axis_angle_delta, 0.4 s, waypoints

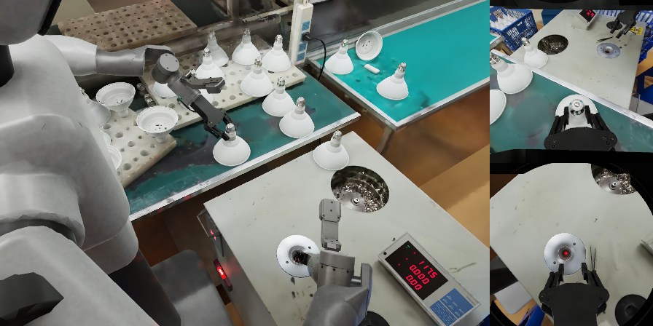R 414 -199 65, 30 41 -86, 78 -63 -3, 37. L 408 217 143, 42 -66 -62, -85 -53 0, 33. Camera 114 -396 811, 32 56 -77, 87 -50 0

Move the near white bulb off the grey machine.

right position: 2.6 -3.6 -1.3; rotation: -0.43 -0.39 -0.81 3.5; gripper: 3.8
left gripper: 0.0
